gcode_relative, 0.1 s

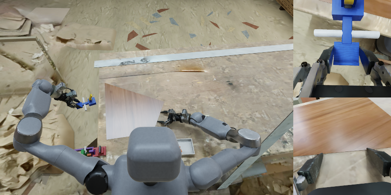R 494 -98 5, 29 84 -45, 95 -32 0, 87. L 517 497 132, 18 -42 -89, -92 -39 0, 46. Camera -113 31 1141, 57 -2 -82, 0 -100 2

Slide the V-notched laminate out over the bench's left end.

T1 G91 G1 X2.5 Y4.3 Z0.0 A-0.1 B0.1 C0.6 S86.4
T2 G91 G1 X0.0 Y0.0 Z0.0 A0.0 B0.0 C0.0 S0.0
